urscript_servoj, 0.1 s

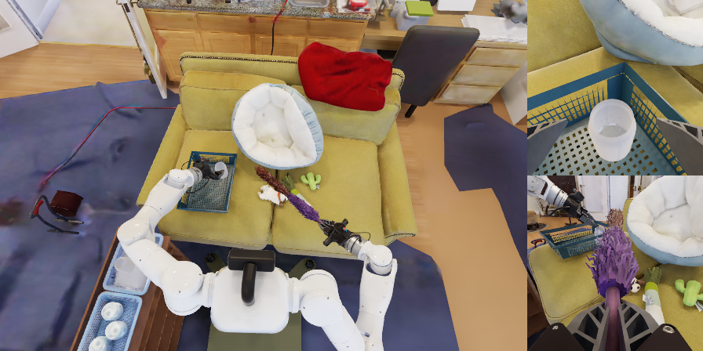R joints -130 -57 130 -114 26 13 68, 338 -265 207, 62 69 -38, 75 -66 1, 6. L joints 28 -36 -6 -67 -70 15 -18, 647 257 128, 67 -42 -62, -53 -85 0, 86. Camera -109 -45 1403, 49 3 -87, 6 -100 0
servoj([-2.2667, -1.0007, 2.2758, -1.9942, 0.4542, 0.2236, 1.1892]) # right
rq_move(239) # right
servoj([0.4832, -0.6240, -0.1005, -1.1708, -1.2268, 0.2559, -0.3069]) # left
rq_move(3) # left

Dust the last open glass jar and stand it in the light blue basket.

servoj([-2.2694, -1.0013, 2.2787, -1.9973, 0.4575, 0.2243, 1.1914]) # right
rq_move(255) # right
servoj([0.4839, -0.6287, -0.1003, -1.1618, -1.2256, 0.2517, -0.3093]) # left
rq_move(1) # left
